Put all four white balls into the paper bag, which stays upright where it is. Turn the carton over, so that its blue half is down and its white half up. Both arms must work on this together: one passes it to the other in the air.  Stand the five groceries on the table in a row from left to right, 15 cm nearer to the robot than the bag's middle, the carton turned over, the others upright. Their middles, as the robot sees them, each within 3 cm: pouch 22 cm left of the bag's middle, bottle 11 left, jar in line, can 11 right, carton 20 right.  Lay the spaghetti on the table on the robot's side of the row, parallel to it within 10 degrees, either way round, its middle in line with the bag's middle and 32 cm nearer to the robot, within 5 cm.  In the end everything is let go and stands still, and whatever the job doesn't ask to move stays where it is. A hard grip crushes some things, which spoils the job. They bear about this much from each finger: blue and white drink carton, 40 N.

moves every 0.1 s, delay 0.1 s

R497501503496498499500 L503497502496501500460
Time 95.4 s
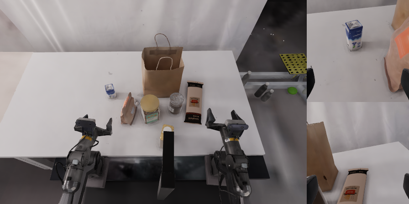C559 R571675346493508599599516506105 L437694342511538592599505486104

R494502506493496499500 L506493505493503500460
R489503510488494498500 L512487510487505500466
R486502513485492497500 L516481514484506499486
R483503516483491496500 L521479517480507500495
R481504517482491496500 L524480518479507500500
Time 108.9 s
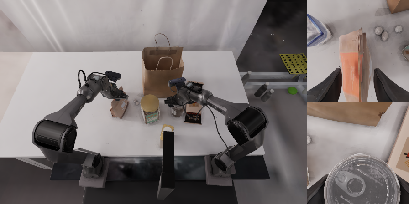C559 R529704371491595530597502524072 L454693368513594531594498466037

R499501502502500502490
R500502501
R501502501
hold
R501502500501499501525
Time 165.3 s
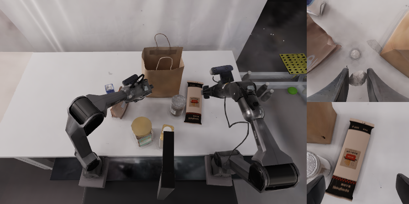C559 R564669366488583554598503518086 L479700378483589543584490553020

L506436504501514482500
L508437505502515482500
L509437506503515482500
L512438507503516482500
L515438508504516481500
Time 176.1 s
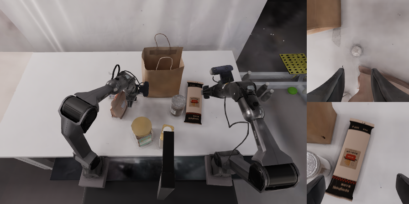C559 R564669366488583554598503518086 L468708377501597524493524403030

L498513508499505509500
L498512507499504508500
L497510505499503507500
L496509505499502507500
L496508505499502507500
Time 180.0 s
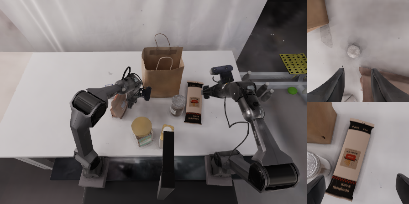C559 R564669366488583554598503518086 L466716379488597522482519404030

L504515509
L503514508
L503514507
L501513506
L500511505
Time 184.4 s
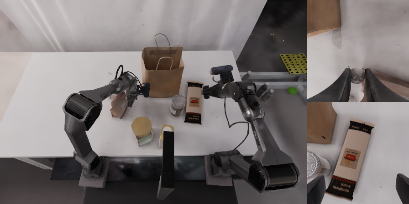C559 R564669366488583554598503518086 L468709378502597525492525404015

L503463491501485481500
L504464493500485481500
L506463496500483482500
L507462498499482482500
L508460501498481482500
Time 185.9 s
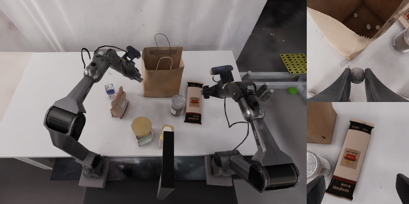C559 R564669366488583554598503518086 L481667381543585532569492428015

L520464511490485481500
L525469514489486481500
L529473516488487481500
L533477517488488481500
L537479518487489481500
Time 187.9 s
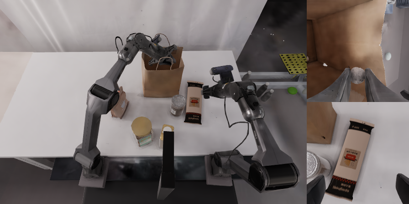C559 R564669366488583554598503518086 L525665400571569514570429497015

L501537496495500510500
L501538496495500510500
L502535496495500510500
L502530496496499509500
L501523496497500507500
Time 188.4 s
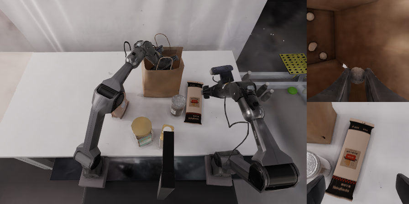C559 R564669366488583554598503518086 L525683400560580508580440504015

L501511497499500504500
L501507498500500503500
L502507498500500503500
L502507497500500503500
L503506497500500503500
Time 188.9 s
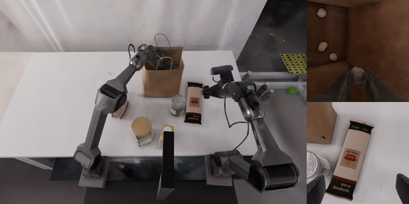C559 R564669366488583554598503518086 L525692399554584506584446507015

L502502498
L503501499500501502500
L503501499
L502501499501501502500
L502496498
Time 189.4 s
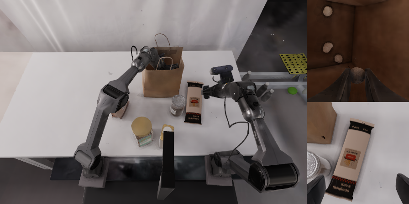C559 R564669366488583554598503518086 L525697399551586504586449509015

L503493498
L503492498501501499515
L503491498501501499515
L503491498501501499508
L503490498
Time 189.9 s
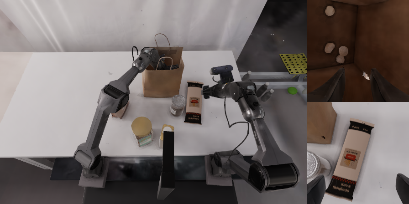C559 R564669366488583554598503518086 L525698399549587504586450509029

L503490498
L503489498
L503490498
L503490498
L503490498
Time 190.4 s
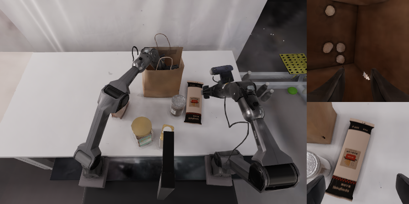C559 R564669366488583554598503518086 L525698399549587504586450509029

L503489498
L503490498
L503490498
L503490498
L503490498
L503490498
L503490498
L503490498
L503490498
L502492499
L501494499
L500495500
L501495500
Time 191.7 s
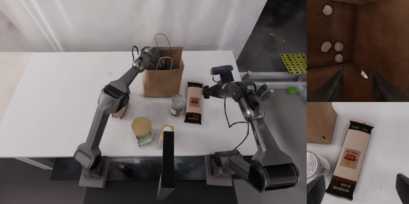C559 R564669366488583554598503518086 L525697399550587504586450508029

L500495500
L500495499
L500495499
L500496500
L500496499
L500496499
L500496500
L500496500
L500496499
R490502497500497499518 L500486499502500497500
R479504493499493499518 L500476499503501494500
R469506488498489499509 L500463500504501491500
R465509484497487499500 L500455501506502489500
R469509485497489499500 L499459503506501490500
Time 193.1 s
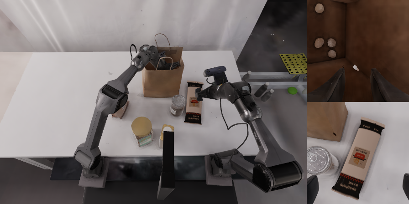C559 R555670365483584552596503528103 L526689398555584505583445506029

R470509484497489499500 L498458503506501489500
R469509483497489499500 L498457502506501489500
R467510483496488498500 L498454503507501488500
R465511482496488498500 L498454503508501488500
R464512482496487498500 L499453503508501489500
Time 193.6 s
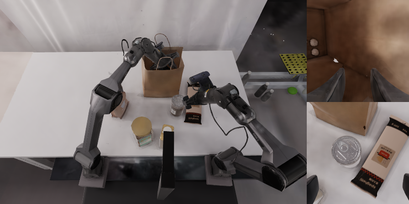C559 R540672358474585546589503545103 L526672398566574509575434501029

R466511484496488498500 L499456503508501489500
R466510484497488498500 L494458506508499491500
R464509485497488498500 L489461508508497493500
R463506486498488499500 L487463510508496495500
R462505487499488499500 L481468508508496497500
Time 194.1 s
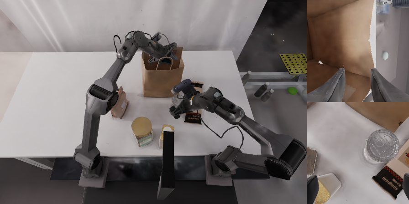C559 R525677350468588534579504561103 L525658399574566515567426495029

R461505486500488499500 L475472505507495498500
R462505486500488499500 L471477503505495500500
R462506486500488499500 L465486500504495502500
R461506485499488499500 L459492497503495504500
R462506485499489499500 L456496495503495506500
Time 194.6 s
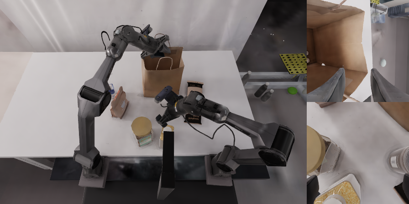C559 R508680343465590526566504575103 L515648400573564523567426495029

R464505485500490499500 L455500495503494507500
R467504486500491500500 L454503493503494508500
R468504486500491500500 L454506492502495508500
R473503489501492500500 L454510494502495509540
R476502490501493500500 L455513494501495509540
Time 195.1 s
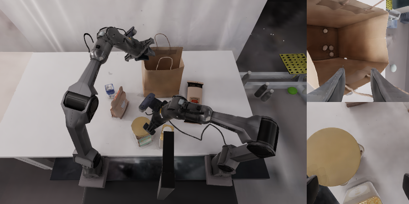C559 R494683336463591519554504584103 L497649396565571528574433499036

R478502491501494500500 L455516493500495510527
R482501493501495500500 L456519493499495511507
R486501494501496500500 L457521494499495512500
R489500495501496500500 L458523493498495512500
R491500497 L457524493498495512500
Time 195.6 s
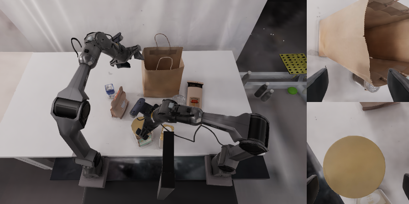C559 R486684331462591516548504588103 L480657393552579531582443506070

R492499498 L457525494497495512500
R494499499501498500500 L458524495497495513500
R496499500 L458524495497496513500
R498499501 L458524495497496513500
L459524494497496513500
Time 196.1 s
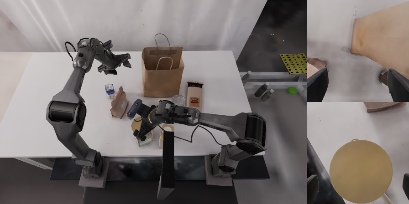C559 R484684330462591515546504589103 L464667391537588530590458514070

L458524494496496514500
L458524495496496514500
L458523496497496514500
L459524496496496514500
L461522497497497513500
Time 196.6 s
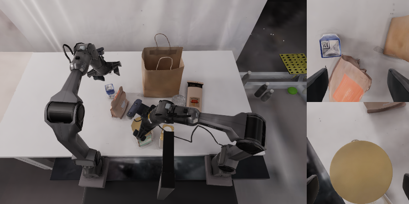C559 R484684330462591516546504589103 L448677388518595525595476522070

L466519498497497511500
L471518498497497509500
L476516498497498508500
L479515499498498507500
L482513500499498506500
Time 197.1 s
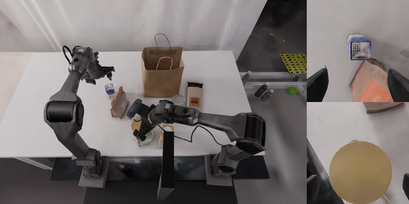C559 R484684331462591516546504589103 L437683386505598521596489525070

L485511500499498505500
L487510500499498504500
L487510499498498504500
L488509499498498503500
L488509499499498503500
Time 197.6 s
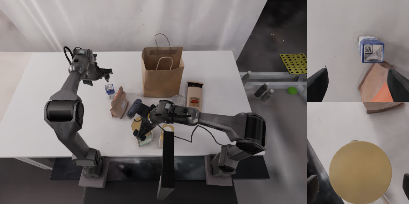C559 R484684331462591516546504589103 L433686386500598519596495526070

L489509499499498503500
L491508500499499503500
L493506500
L495505500
L496504500
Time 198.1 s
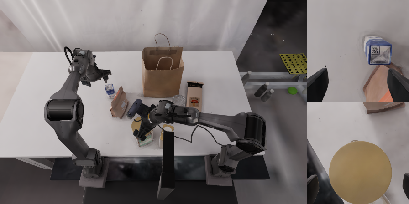C559 R484684331462591516546504589103 L431687386497598518596498527070

L496504500
L496504500
L496504500
L496504500
L496504500
L497503500
L499502500
hold
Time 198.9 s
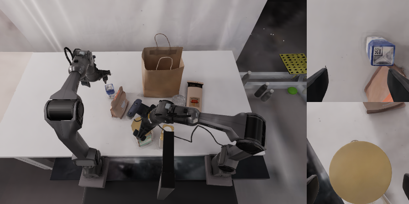C559 R484684331462591516546504589103 L430688386496598518596499527070

hold
R497506501
R494511503501500501500
R493517504
R495521503
R497521502
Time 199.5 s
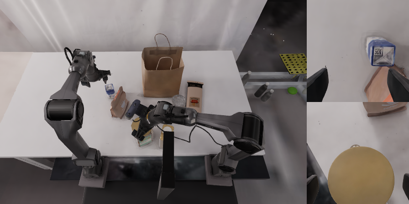C559 R482687332460590517545503589103 L430688386496598518596499528070

R499519501
R500515500
R501512500
R501510500
R502508500
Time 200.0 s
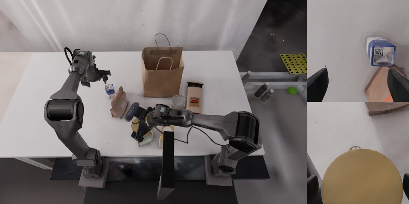C559 R480692332460590517544503590103 L430688386496598518596499528070

R502507499
R503505499
R503505499499501499460
R503505499499501499460
R503504499499501499460
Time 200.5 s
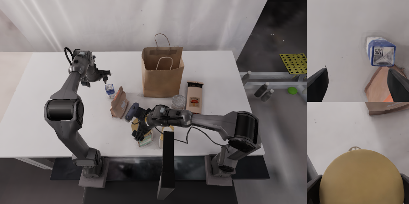C559 R480693332460590517544503590089 L430688386496598518596499528070

R503504499499501499460
R503505498499501499460
R503504498499501499460
R503494499
R503483499
R507474505
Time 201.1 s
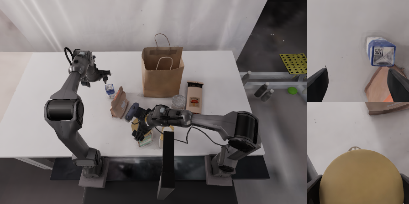C559 R480693332461591517544502590088 L430688386496598518596499528070

R508466511
R512466523500502503490
R516467531501503504490
R518472532501504504490
R519477534501503504490
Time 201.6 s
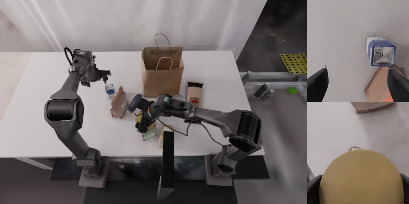C559 R486686340465592516546502589088 L430688386496598518596499528070

R520481535501503505490
R520483537501503505490
R514484527502502505490
R514487528502502504490
R515491531502502504490
